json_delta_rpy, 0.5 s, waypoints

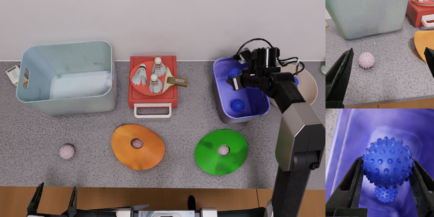R 522 -260 145, 52 22 -83, 39 -92 0, 52. L 130 316 181, 99 -9 -11, -10 -99 -7, 95. Camera 121 6 873, 36 0 -93, 0 -100 0

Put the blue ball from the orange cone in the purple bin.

{"right": {"position": {"x": 31.2, "y": -4.3, "z": -107.9}, "rotation": {"roll": 0.4, "pitch": -0.8, "yaw": -4.5}, "grip": 0.32}}
